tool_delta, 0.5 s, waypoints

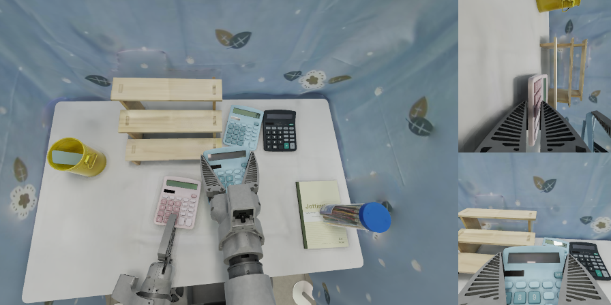R 33 481 124, -8 49 87, 100 0 10, 116. L -121 633 -35, 13 30 94, 5 -95 30, 24. Camera 663, 7 96 28, 100 -8 0

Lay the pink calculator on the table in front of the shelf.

R499500500500500500491 L496495479507501499502
